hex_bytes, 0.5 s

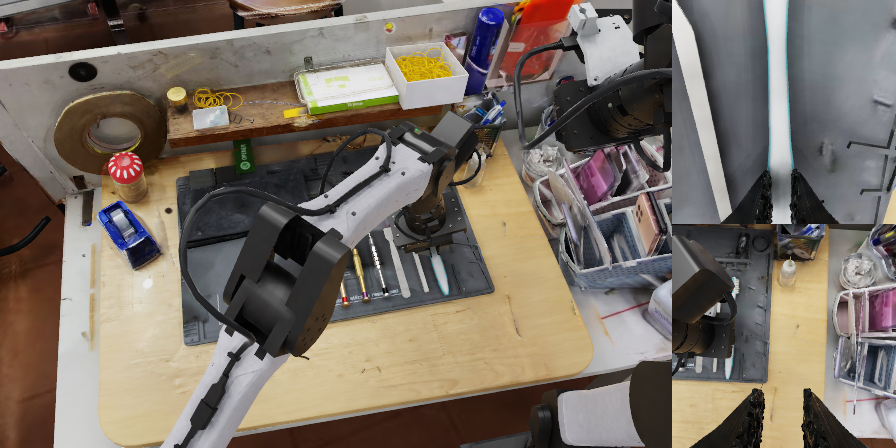R 259 502 446, -9 88 47, 98 -1 21, 21. L 148 795 467, 24 97 2, 96 -24 16, 11. Camera 813, 0 84 54, 100 0 0

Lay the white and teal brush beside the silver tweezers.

800800800800800800C5D7FC7F78087F080780BBB3
